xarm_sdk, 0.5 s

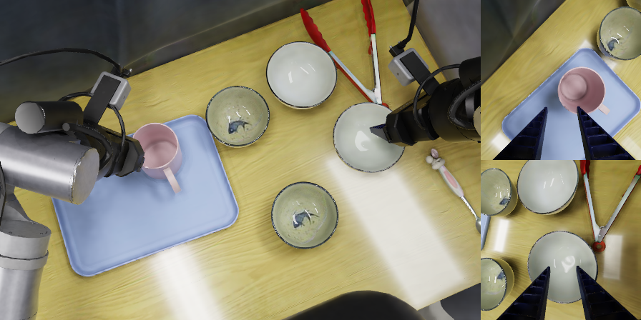R 354 -339 107, 39 31 -87, 23 -94 -24, 38. L 472 69 140, 28 -31 -91, -70 -71 2, 42. Camera 167 -5 1014, 23 -10 -97, -38 -93 0
right.set_servo_cartesian([354.4, -339.4, 107.2, -164.7, -26.0, 6.6])
right.set_gripper_position(316)
left.set_servo_cartesian([471.5, 68.8, 139.8, 178.5, -24.8, -44.0])
left.set_gripper_position(347)

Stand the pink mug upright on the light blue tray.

right.set_servo_cartesian([341.1, -373.6, 104.3, -164.0, -24.7, 1.8])
right.set_gripper_position(320)
left.set_servo_cartesian([471.8, 69.7, 139.6, 178.8, -24.7, -44.2])
left.set_gripper_position(342)
